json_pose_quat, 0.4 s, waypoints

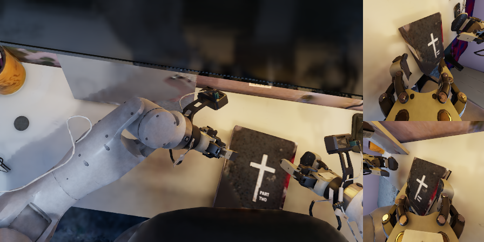R 312 -228 121, 53 60 -60, 23 -78 -58, 71. L 328 -56 126, -6 -68 -73, -43 -64 63, 71. Camera 196 32 1031, 21 2 -98, 8 -100 0
{"right": {"position": [0.312, -0.228, 0.121], "rotation": [0.330, -0.894, -0.014, -0.304], "gripper": 0.071}, "left": {"position": [0.328, -0.056, 0.126], "rotation": [0.363, 0.905, -0.218, 0.055], "gripper": 0.071}}

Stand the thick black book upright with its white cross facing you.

{"right": {"position": [0.305, -0.240, 0.111], "rotation": [0.329, -0.899, -0.007, -0.288], "gripper": 0.070}, "left": {"position": [0.337, -0.072, 0.114], "rotation": [0.366, 0.904, -0.218, 0.025], "gripper": 0.070}}
